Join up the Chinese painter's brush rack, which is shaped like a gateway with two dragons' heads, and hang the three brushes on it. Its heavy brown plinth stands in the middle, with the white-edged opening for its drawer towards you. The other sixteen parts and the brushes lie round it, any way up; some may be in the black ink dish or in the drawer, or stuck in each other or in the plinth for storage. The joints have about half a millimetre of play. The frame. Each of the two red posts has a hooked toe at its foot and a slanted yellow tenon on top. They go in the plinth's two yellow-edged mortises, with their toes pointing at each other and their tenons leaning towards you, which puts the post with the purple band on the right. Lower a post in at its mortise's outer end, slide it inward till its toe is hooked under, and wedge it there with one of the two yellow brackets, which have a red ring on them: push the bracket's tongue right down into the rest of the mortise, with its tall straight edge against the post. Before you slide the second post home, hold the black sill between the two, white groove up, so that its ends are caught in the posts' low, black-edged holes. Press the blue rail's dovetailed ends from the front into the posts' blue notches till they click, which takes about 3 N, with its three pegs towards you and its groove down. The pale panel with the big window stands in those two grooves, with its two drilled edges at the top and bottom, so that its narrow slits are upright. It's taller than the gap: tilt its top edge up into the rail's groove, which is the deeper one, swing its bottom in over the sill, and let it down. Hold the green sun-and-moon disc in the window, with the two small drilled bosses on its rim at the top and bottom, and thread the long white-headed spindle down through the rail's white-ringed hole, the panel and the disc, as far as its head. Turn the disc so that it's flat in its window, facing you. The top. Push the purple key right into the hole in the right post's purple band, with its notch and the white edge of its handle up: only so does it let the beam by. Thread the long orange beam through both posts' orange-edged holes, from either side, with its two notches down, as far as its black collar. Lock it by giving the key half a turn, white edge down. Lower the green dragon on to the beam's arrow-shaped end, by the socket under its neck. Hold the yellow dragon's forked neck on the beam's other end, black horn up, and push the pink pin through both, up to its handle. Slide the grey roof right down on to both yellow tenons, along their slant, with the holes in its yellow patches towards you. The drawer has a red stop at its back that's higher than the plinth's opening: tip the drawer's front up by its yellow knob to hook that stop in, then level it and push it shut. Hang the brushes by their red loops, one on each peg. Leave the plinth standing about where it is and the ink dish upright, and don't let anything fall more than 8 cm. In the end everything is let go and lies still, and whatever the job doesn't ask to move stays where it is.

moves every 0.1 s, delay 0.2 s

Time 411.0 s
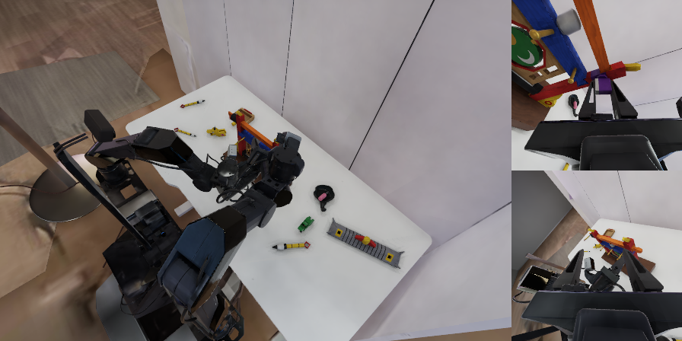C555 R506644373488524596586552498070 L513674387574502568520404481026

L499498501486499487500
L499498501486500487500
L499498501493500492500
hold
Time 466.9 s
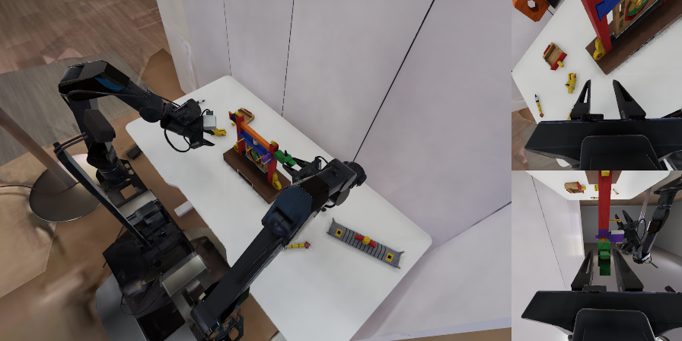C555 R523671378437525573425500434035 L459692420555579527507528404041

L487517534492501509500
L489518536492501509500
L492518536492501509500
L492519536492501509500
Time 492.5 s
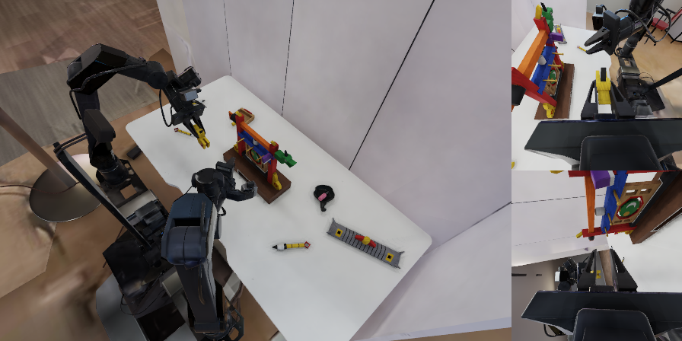C555 R484672376525526593492597475024 L454664396555537425424486437021

R530508476491498494500 L492501507500499496490
R531508477490498493500 L497503519500498496490
R532508478489497492500 L503503529500499494490
R529505482491498494500 L505504529499498497490
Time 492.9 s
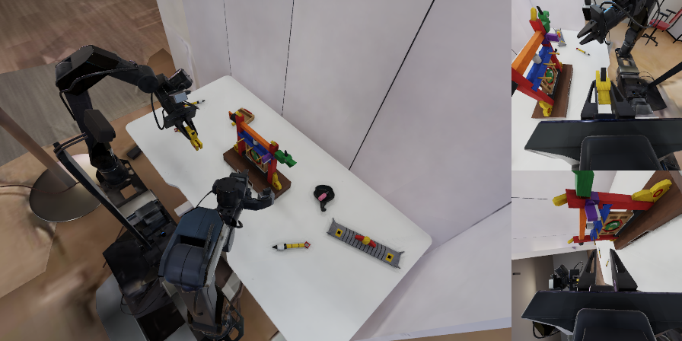C555 R494676367522537590504592462024 L449664397557534425423491437021

R527503485493499495500 L509504530499498498490
R526505486492498494500 L512502533500499497490
R527507485491497493500 L515502537500498497490
R526507486490497494500 L517504538499498498490
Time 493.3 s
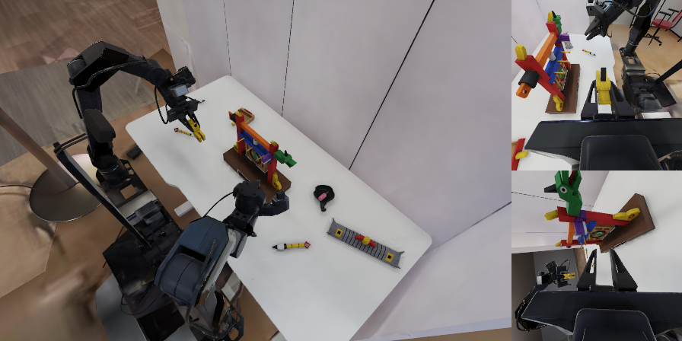C555 R504679360521547586514586450024 L452665409560531426423496436021

R526508487490498494500 L517502537499499497490
R526508489491497494500 L518503537
R525509490491497494500 L519503536500498498490
R525510490490497494500 L520503536
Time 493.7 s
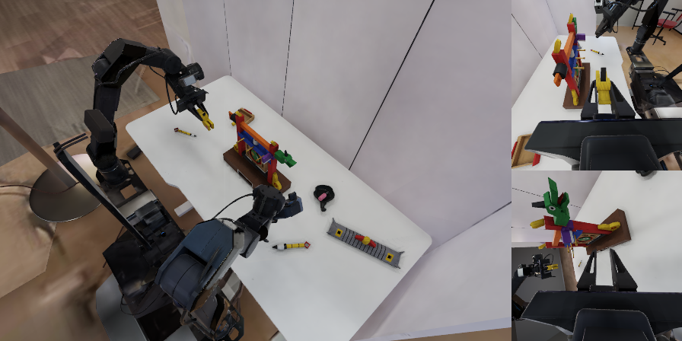C555 R512682355521555581526576441024 L458666422561529426423497436021

R524509491490497494500 L520502534500499497490
R528511491488497493500 L521502530
R531514491486496491500 L522504526500499498490
R531515493485495491500 L514502515
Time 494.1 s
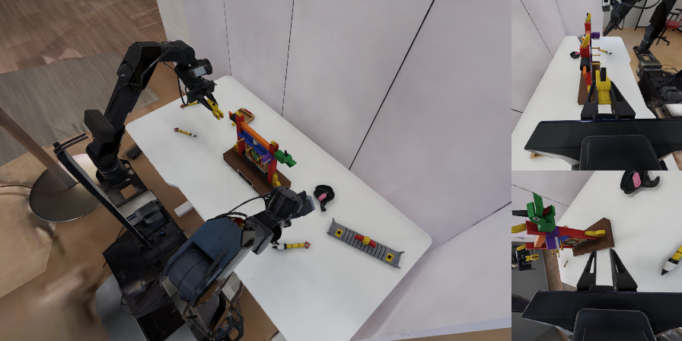C555 R521686352522565573538563432024 L465667435563528427424498435021

R530515495485495491500 L506501507
R529515498485495491500 L500498502
R528516500485495491500 L500497501
R525517504485494491500
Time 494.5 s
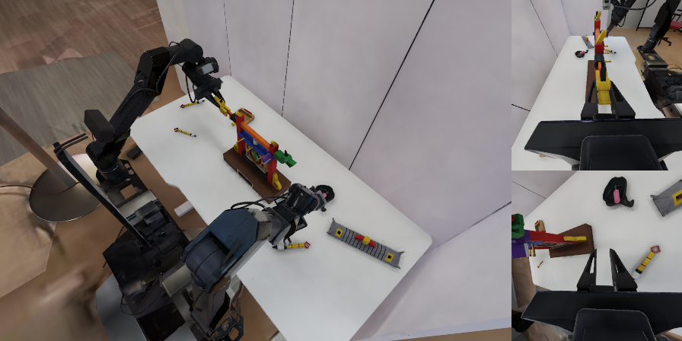C555 R532692349527575560552541425024 L469668438563527427425499434021

R523516507486493491500
R522517510486493491500
R522517512485493491500
R519518516485493491500
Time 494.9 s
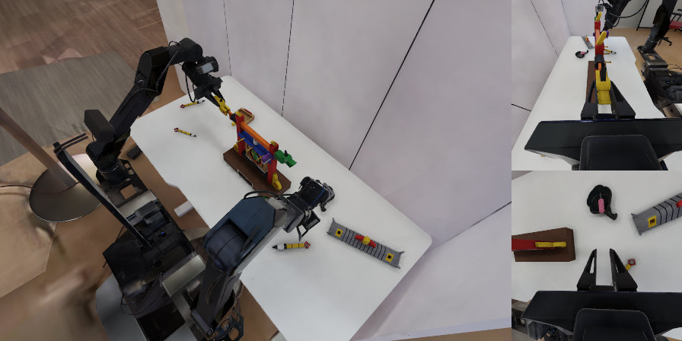C555 R542698351534582546562518424024 L469668439563527428425500434021

R519517518485493491500
R517518521485493491500
R516519524486493491500
R513519527487493492500
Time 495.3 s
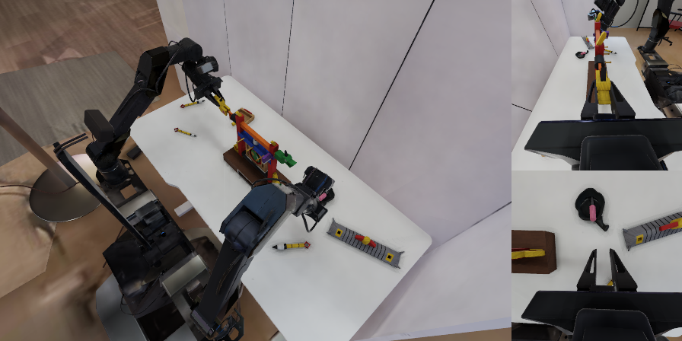C555 R549704356542585532570492429024 L469668439563527428425500434021

R511518525488494493500
R509514522491495494500
R505509513495497497500
R503507510496498498500
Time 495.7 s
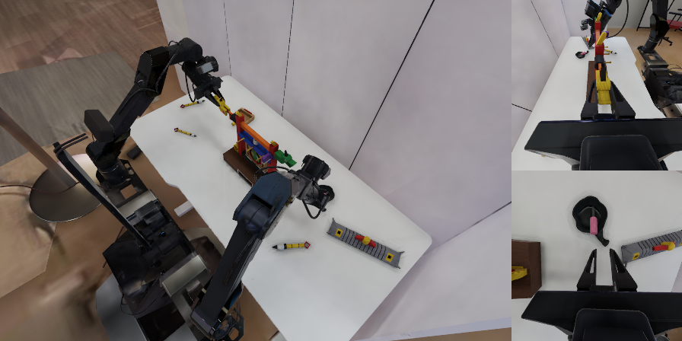C555 R554710365549584521573473437024 L469668439563527428425500434021

R504507509496499498500
R504508511497498498500
R503509508497498499500
R503507507497499499500
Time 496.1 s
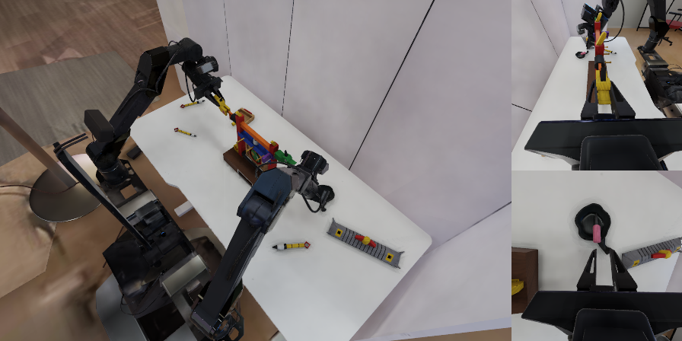C555 R555712369551584519573469440024 L469668439563527428425500434021

R502506507497499499500
R502506508497498499500
R501506508497498499500
R500505506
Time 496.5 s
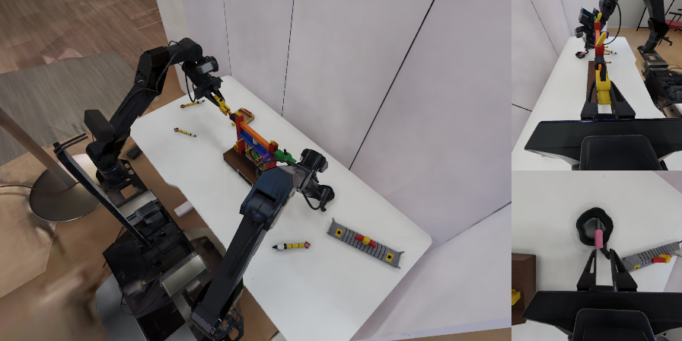C555 R557713371552584516573465442024 L469668439563527428425500434021

R499504504
R500502501
hold
hold
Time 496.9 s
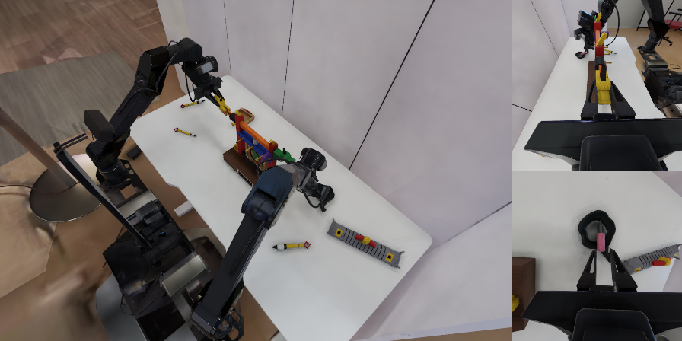C555 R557714372553583516574464443024 L469668439563527428425500434021

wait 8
R503505501503501502500
R507509502505503504500
R508508499503503503500
R508506498
R508505499
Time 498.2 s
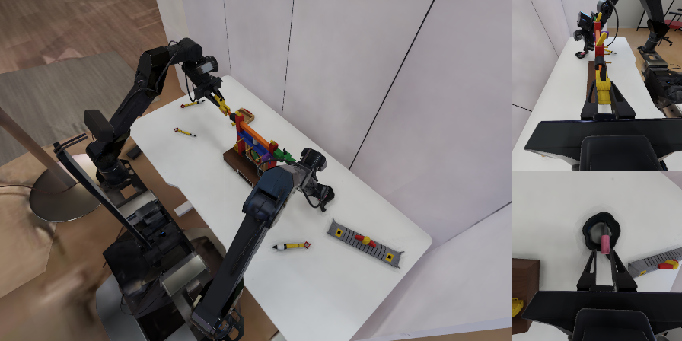C555 R557717374550585518575468442024 L469668439563527428425500434021

R506504499
R506505499
R506505499
R506504499
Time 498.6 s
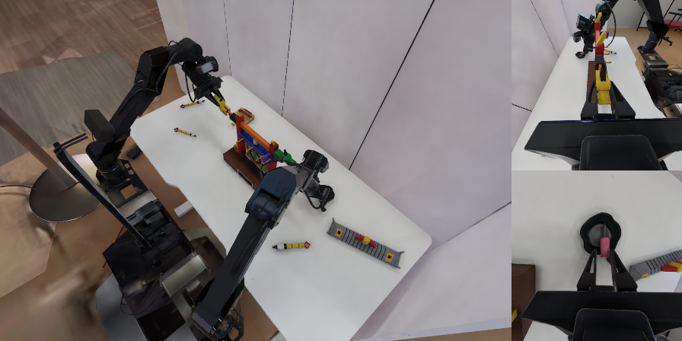C555 R558719374550585518575468441024 L469668439563527428425500434021

R506505498
R507506499
R506505498
R505503498500501500476
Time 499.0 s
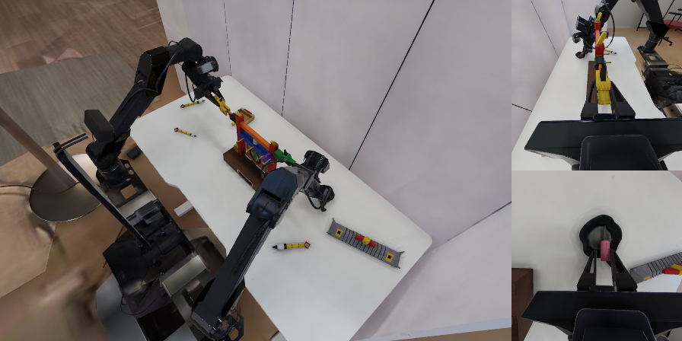C555 R559720374550585518574468441024 L469668439563527428425500434021

R503501497500501500476
R503501498500500500486
R502501497500500500486
R502500497500501501486
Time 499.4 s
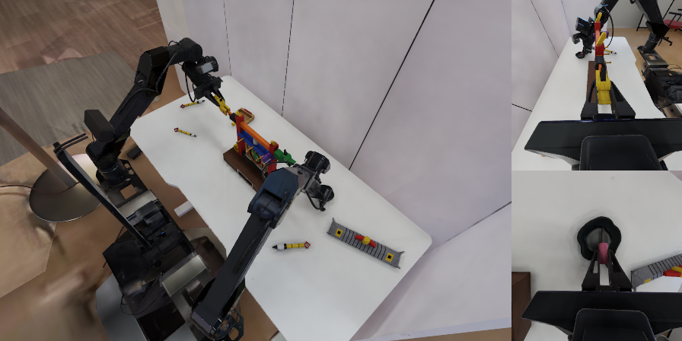C555 R560721375550584518574468441015 L469668439563527428425500434021

R502500498
R502500498
hold
hold
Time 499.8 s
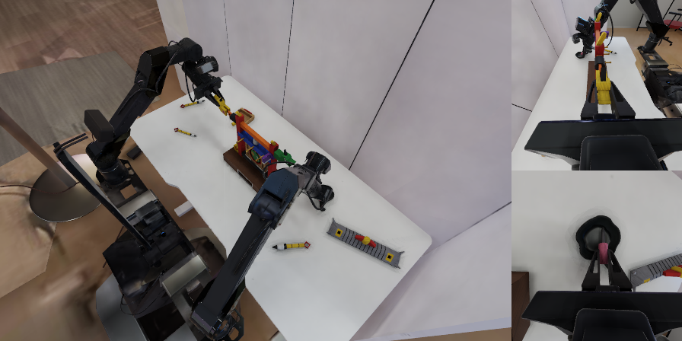C555 R561721374550585518574468441015 L469668439563527428425500434021

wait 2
R495486497
R489472494
R485469491502498503490
R484472490505496505490
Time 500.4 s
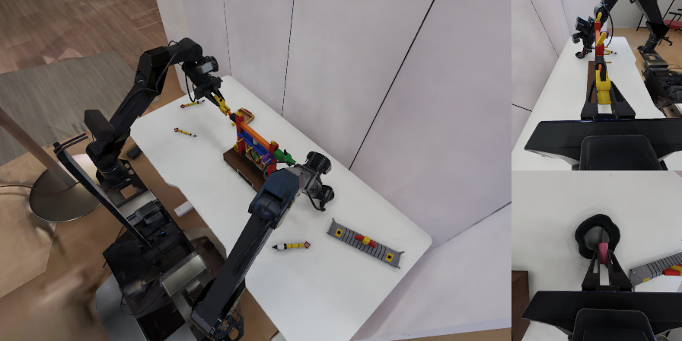C555 R559719372549586516574469441015 L469668439563527428425500434021

R481482482508496509490
R480487474511498512490
R482488470512500512490
R483488470512501512490
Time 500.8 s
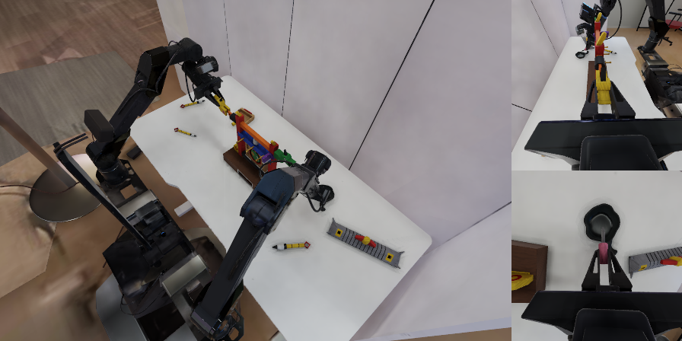C555 R551711367537589529581485443015 L469668439563527428425500434021

R476486477511502510490
R471483483510504509490
R476486491507502506490
R474486497507501504490
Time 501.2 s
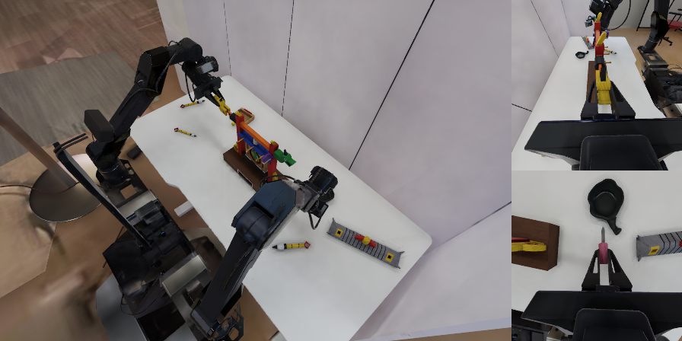C555 R543706358524588542579508439015 L469668439563527428425500434021

R469485501508501505490
R461483502507500506490
R475486502505500502490
R475487504505500502490
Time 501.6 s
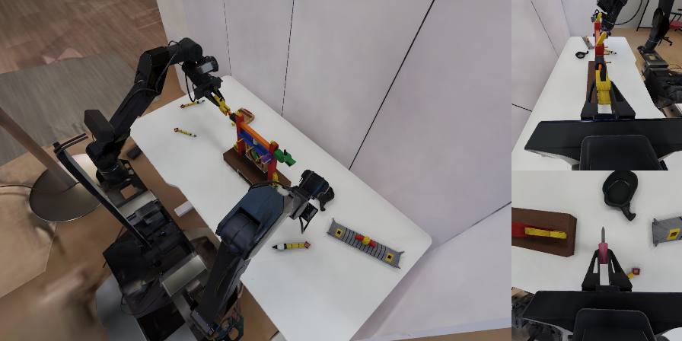C555 R533701357518585549575520437015 L469668439563527428425500434021

R470486505506502504490
R463484506507501505490
R463481509508501503490
R463482510507502503490
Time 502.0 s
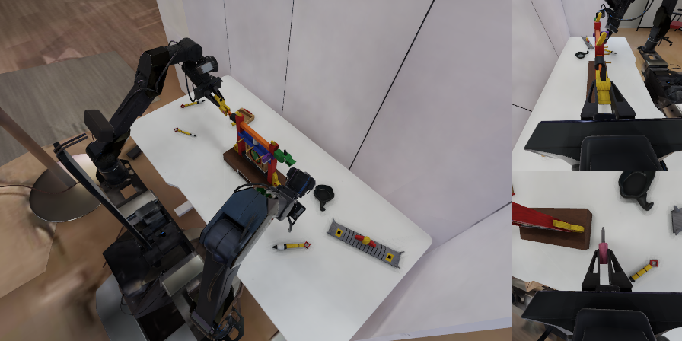C555 R523696359516582555572528437015 L469668439563527428425500434021

R464484510506502503490
R465484512506501502490
R465484514507501502490
R464484514507501503490
